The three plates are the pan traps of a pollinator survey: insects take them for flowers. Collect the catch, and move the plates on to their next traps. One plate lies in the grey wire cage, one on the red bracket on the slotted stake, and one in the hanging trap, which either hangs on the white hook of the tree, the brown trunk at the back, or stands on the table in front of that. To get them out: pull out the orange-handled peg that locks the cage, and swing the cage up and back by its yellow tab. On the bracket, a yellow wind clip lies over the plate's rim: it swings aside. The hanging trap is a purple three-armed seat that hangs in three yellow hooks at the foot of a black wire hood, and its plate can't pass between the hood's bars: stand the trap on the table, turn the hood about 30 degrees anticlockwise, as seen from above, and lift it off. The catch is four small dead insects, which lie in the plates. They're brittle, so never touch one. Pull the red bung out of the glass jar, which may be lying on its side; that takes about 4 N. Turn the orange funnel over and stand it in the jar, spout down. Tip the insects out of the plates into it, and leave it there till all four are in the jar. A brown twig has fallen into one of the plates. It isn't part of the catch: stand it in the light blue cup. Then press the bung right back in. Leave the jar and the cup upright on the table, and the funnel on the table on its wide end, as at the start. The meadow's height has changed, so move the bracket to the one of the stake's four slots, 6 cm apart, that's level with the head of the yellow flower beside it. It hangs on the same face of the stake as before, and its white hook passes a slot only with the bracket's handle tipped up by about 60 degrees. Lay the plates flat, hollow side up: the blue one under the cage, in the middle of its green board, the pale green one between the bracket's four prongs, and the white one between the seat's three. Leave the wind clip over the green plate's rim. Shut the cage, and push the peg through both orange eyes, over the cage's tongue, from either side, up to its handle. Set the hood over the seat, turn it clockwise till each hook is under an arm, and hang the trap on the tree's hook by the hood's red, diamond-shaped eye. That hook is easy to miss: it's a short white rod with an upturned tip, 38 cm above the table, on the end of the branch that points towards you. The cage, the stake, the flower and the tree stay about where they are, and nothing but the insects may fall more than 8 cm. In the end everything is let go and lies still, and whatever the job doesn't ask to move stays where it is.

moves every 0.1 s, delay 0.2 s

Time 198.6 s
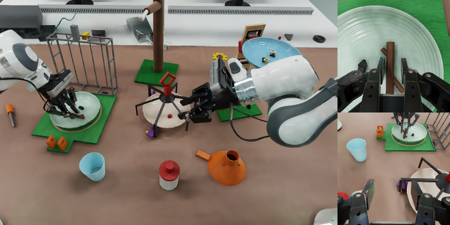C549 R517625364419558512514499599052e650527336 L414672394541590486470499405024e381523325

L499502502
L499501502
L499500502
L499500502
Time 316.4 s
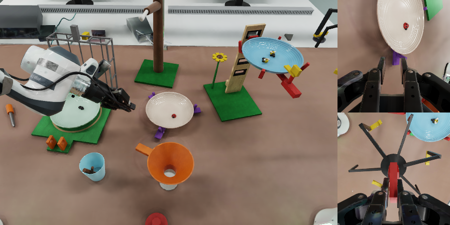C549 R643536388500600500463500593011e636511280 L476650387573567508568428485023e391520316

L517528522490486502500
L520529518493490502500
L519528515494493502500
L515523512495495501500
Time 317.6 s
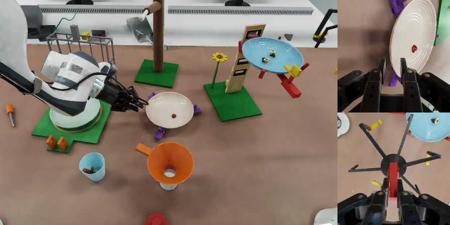C549 R643536388500600500463500593011e636511280 L482659395571570513569428512022e396527326

L506513506
L505512506
L505512506
L505512505
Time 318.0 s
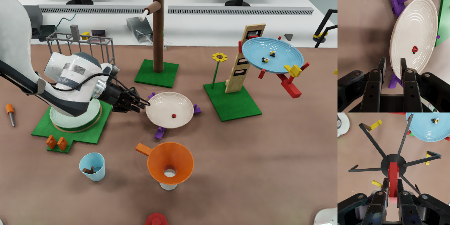C549 R643536388500600499463500593011e636511280 L483661395570570512569428513022e397528327

L505511505
L504509504
L503508504
L502507504
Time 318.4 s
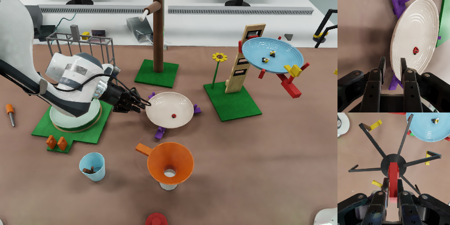C549 R643536388500600500463500593011e636511280 L484662396570570512569429513022e398529328

L502507503
L502507503
L502507503
L502507503
L502507503
L502507503
L502506503
L501504503
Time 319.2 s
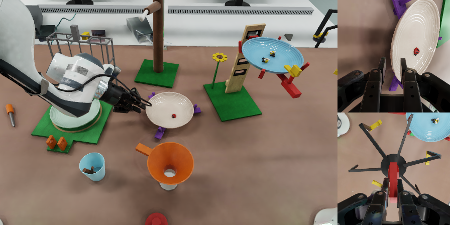C549 R643536388500600500463500593011e636511280 L484663396570570513569429513022e398529328

L500502502
hold
hold
hold
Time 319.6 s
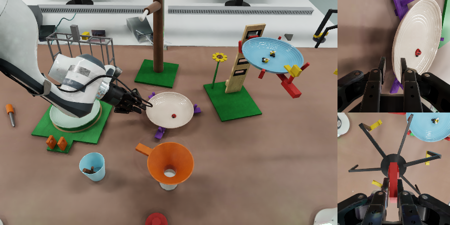C549 R643536388500600500463500593011e636511280 L484664397570571512569429513022e399530329

L503503501
L506506502
L509509502
L510511502
L508509502
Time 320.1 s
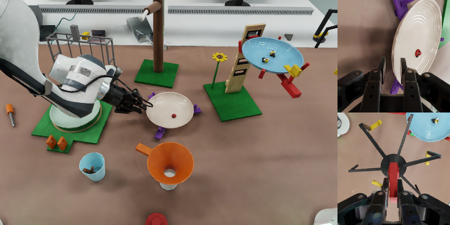C549 R643536388500600500463500593011e636511280 L485664397570571513569429513022e399531330

L507509503
L507508503
L507507503
L507507503
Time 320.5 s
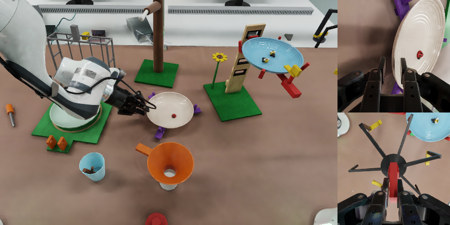C549 R643536388500600500463500593011e636511280 L488667397570571512570429513022e401533332

L507507503
L507507503
L505505503
L503503502
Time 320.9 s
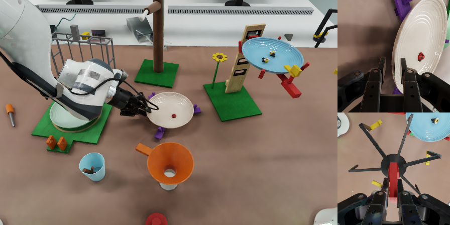C549 R643536388500600500463500593011e636511280 L489669397570571513570429513022e403535333

L501501502
hold
hold
hold
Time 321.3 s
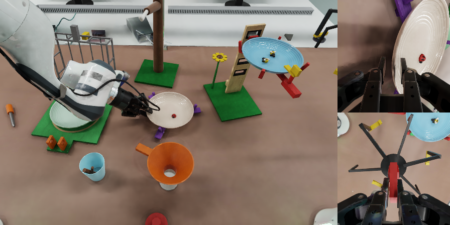C549 R643536388500600500463500593011e636511280 L490670398570571513570429513022e403536334

hold
L500499501500500500479
L500499500500500500479
L500500500500500500479
L500500500500500500495
hold
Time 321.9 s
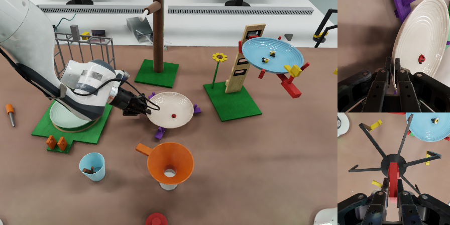C549 R643536388500600500463500593011e636511280 L490670398570571513570429513005e403536334

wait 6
L499493500
L499485500
L499475499
L499464499
L499449496499501500498
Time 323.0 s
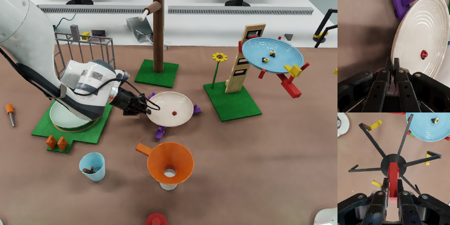C549 R643536388500600500463500593011e636511280 L491670398569571513570429512003e403536334

L497438492499503500498
L493427483499507501498
L489421474498510501498
L485418464497515500498
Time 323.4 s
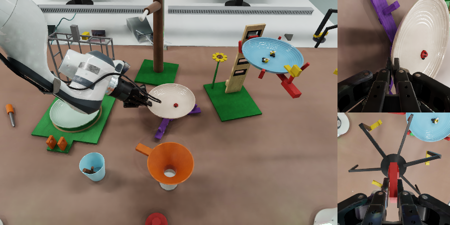C549 R643536388500600500463500593011e636511280 L492659402570570514569429511003e401531329

L483441466497512501498
L477444464497514501498
L474458459497518502498
L473462454496522503498
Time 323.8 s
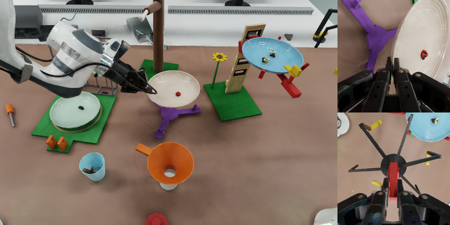C549 R643536388500600500463500593011e636511280 L492638397572569506569428502003e395522318

L471473453497524503498
L471481452497525503498
L471491451498526504498
L471497452499528503498
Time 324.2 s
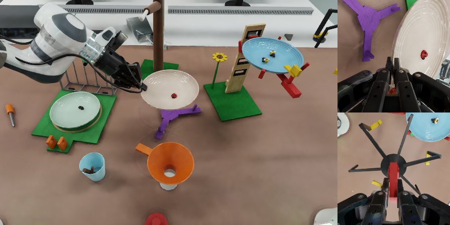C549 R643536388500600500463500593011e636511280 L488628388572569490568428488003e390517311

L471502453499528503498
L471503457499526503498
L475503466500520503498
L477502471500517503498
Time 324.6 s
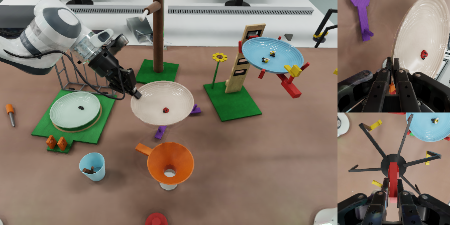C549 R643536388500600500463500593011e636511280 L484627376566569472563428471003e388516309

L479503474500516503498
L479503475499515503498
L480503479499513503498
L481503482499511503498
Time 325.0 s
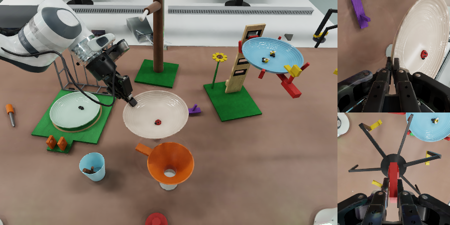C549 R643536388500600500463500593011e636511280 L481628370561569462557428461003e388516309

L483502486499508503498
L483502486499508503498
L482503486499509504498
L482504484499510504498
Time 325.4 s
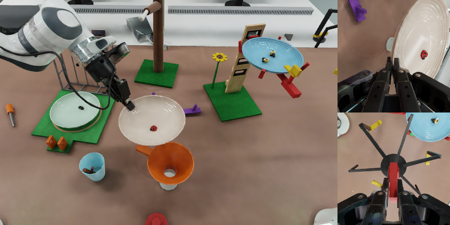C549 R643536388500600500463500593011e636511280 L479628366558569458554428456003e388516309

L483503486499509504498
L485502489499507503498
L487502491499505503498
L487502493499504503498
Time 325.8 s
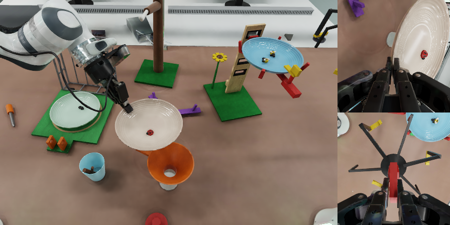C549 R643536388500600500463500593011e636511280 L478629364556570455552428453003e388516309

L487502493498504503498
L487502493498504503498
L487502493498504504498
L487502493498504504498
L487502493499503504498
L488502494498503503498
L488502494498503503498
L488502494498503503498
L488502494498503503498
L488502493498503503498
L489502495499503503498
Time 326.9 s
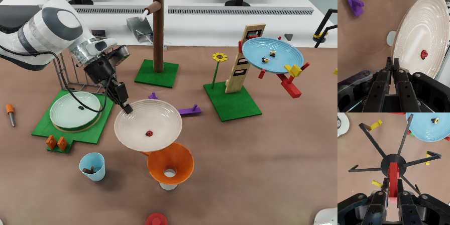C549 R643536388500600500463500593011e636511280 L478629363555570454551428452003e388516309

L493501496499502503498
L495501496
L496500496
L497500497
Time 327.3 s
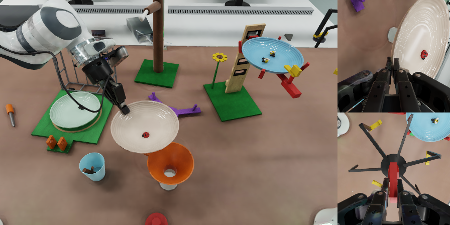C549 R643536388500600500463500593011e636511280 L476629363553570453551429452003e388516309

L497500497
L497500497
L497500497
L497500497
L498499497
L499499498
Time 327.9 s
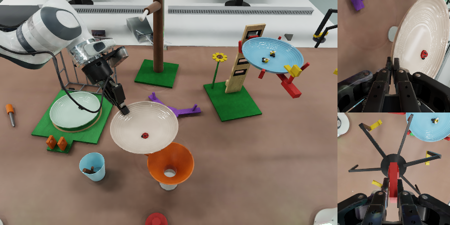C549 R643536388500600500463500593011e636511280 L475630363553570452551429452003e388516309

hold
hold
hold
hold
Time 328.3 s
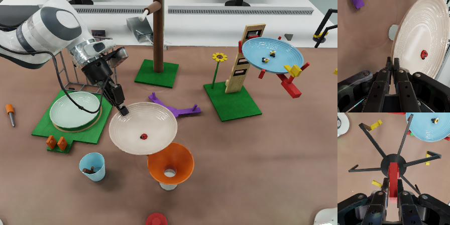C549 R643536388500600500463500593011e636511280 L475630362552570452551429451003e388516309

hold
hold
hold
hold
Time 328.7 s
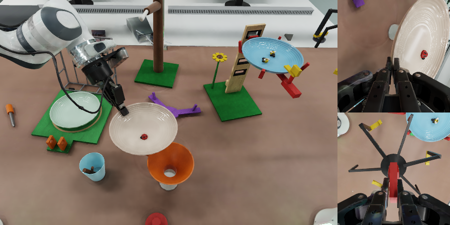C549 R643536388500600500463500593011e636511280 L475630362551571451552429452003e388516309

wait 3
L500497500503501501498
L500494500506502503498
L500487500511503507498
L501482500516503510498
L504478499518502512498
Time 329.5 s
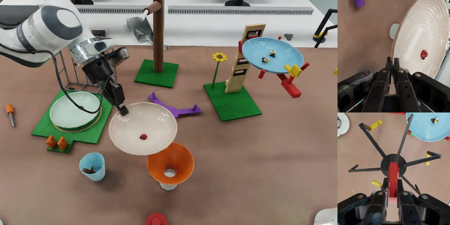C549 R643536388500600500463500593011e636511280 L475629362549573452552431450003e387516308

L505477497517500512498
L505480495515499510498
L504484496513499509498
L503488497512499508498
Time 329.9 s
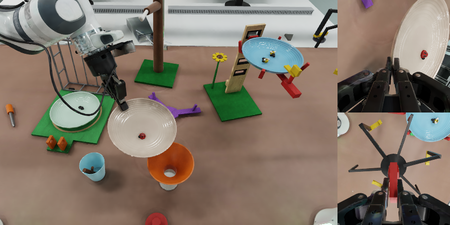C549 R643536388500600500463500593011e636511280 L475623362537585462559447439003e387514301

L503490497511499508498
L504490496511500508498
L506489496511500507498
L508488495511500507498
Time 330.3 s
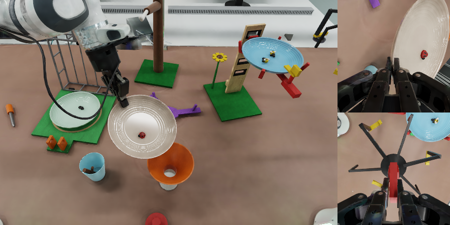C549 R643536388500600500463500593011e636511280 L476618361528592471564460434003e386512295

L509487496511500507498
L510486495511500507498
L511486495510500507498
L511486494510500507498
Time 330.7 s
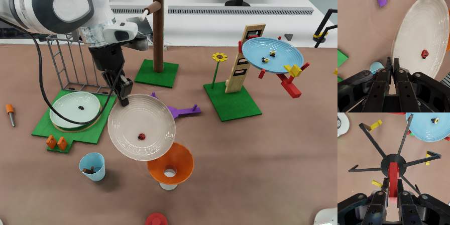C549 R643536388500600500463500593011e636511280 L477615359518596480567473431003e385512291

L511486492509501507498
L511485490509501507498
L511485489509501508498
L512484488510501509498
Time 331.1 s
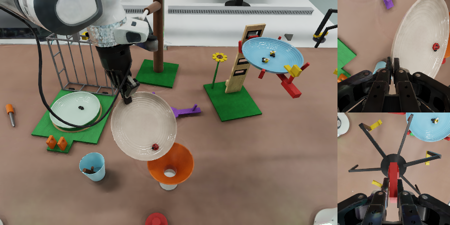C549 R643536388500600500463500593011e636511280 L479611358509599490570487429003e386512289

L513483486511501510498
L516483484511501511498
L518483483511501512498
L521484483511502512498
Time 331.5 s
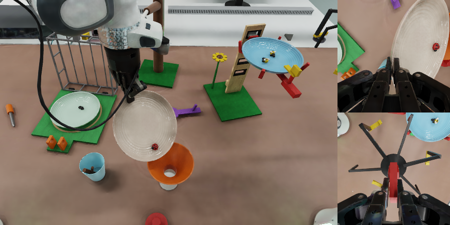C549 R643536388500600500463500593011e636511280 L481607355498600502571503429003e387512287

L525487483511502512498
L528491483510502512498
L530494483509502512498
L531496482508502512498
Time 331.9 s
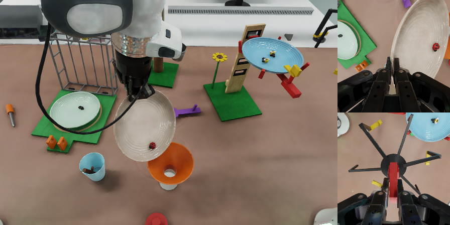C549 R643536388500600500463500593011e636511280 L484600351483597518569524432003e389512287

L531497482507501512498
L527501486504501509498
L526502487503502508498
L523504488502502507498
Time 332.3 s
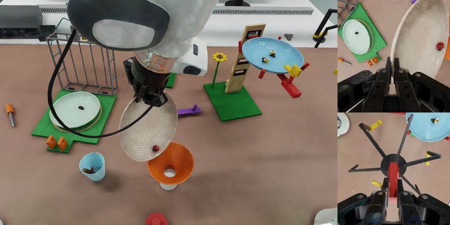C549 R643536388500600500463500593011e636511280 L489595346471591530565542436003e396514292

L521503488502502507498
L520504487502502506498
L518505488500502505498
L516506489500502505498
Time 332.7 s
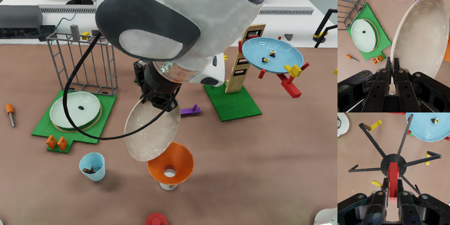C549 R643536388500600500463500593011e636511280 L493594344464587535562550440003e402517297

L516506489500502505498
L516506488501503505498
L516507488500503505498
L514508489499503504498
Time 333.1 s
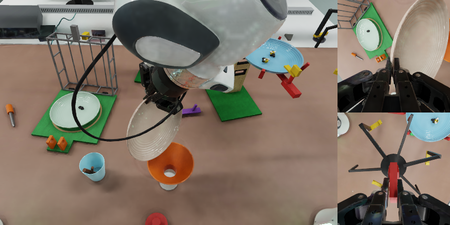C549 R643536388500600500463500593011e636511280 L495593343461584537560554442003e406519299

L512509491498503503498
L510510493497503502498
L509510493497503502498
L508509493497503502498
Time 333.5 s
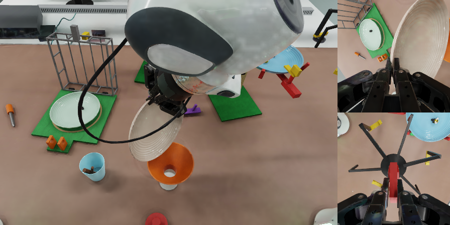C549 R643536388500600500463500593011e636511280 L497592341459582540559557443003e409520300

L508509493497503502498
L508509493497503502498
L509510493497503502498
L509510493497503502498
L508509494498503501498
L506507495498502501498
L506506496
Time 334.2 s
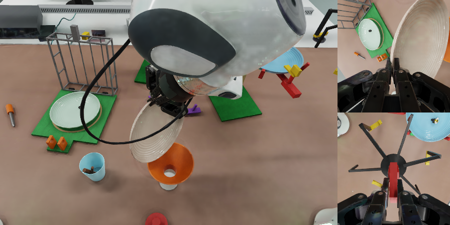C549 R643536388500600500463500593011e636511280 L497593341458582539558557442003e410521300

L506505496
L505506496
L505506495
L505506495
L505506495
L505506495
L505506495
L505506496
L503504498
L502502500
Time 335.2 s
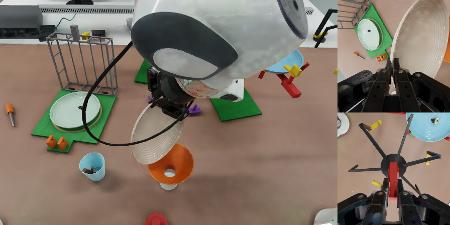C549 R643536388500600500463500593011e636511280 L498594340458582539558557441003e410521300

hold
hold
L499499501
L499499501
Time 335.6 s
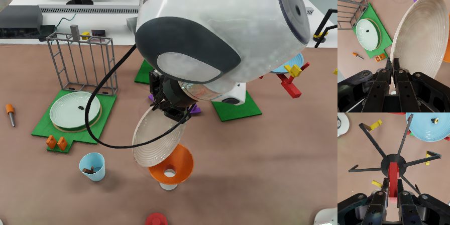C549 R643536388500600500463500593011e636511280 L499595340458582538557557441003e411522301

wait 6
L496499505498501498498
L492498508495501495498
L485497515490501490498
L476495519485501484498
L470492514484498480498
L466490507486495478498
L471488491490491478498
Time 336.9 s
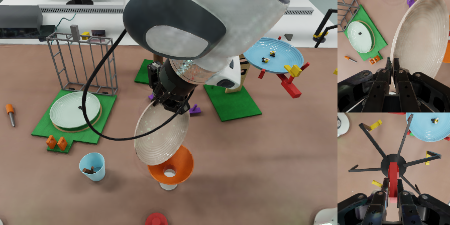C549 R643536388500600500463500593011e636511280 L499594344466590529562544435003e406520300

L478489478493488478498
L484491480495485478498
L488492488495484478498
L489494503495482477498
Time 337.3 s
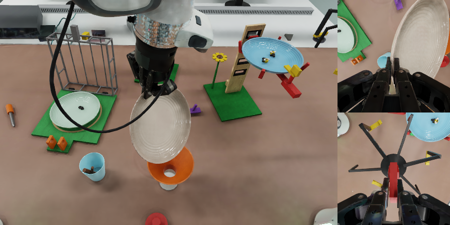C549 R643536388500600500463500593011e636511280 L494590343485598515574521437003e393513290

L490495514495481477498
L490497522494480477498
L491498526494480477498
L491501529494481476498
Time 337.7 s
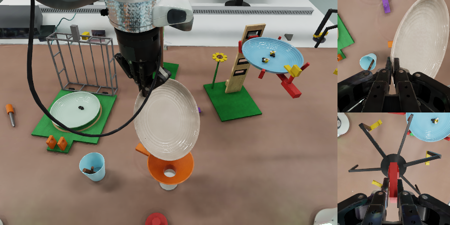C549 R643536388500600500463500593011e636511280 L494586343504600509585501448003e385511281

L492503531495481476498
L491508535495481477498
L490512537495481477498
L490520538495482479498
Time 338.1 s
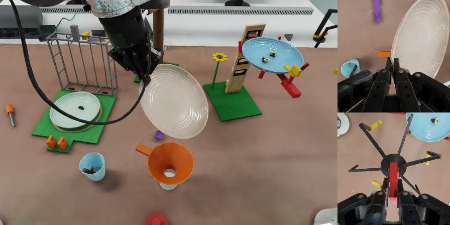C549 R643536388500600500463500593011e636511280 L494586352525597504591478465003e381511279

L490526539495483480498
L490527535496485483498
L492531533497486485498
L494536533497488487498
